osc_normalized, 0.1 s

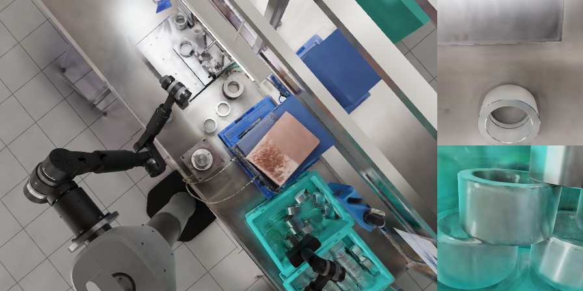R 471 -421 121, -2 2 -100, 100 1 -2, 80. L 486 436 140, 0 2 -100, -3 -100 -2, 80. Camera 447 102 1491, 3 3 -100, 77 -64 0

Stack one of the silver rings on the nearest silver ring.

[0.000, 0.002, -0.002, 0.000, -0.001, -0.002, -1.00, 0.015, -0.038, -0.007, -0.002, 0.018, -0.003, -0.01]
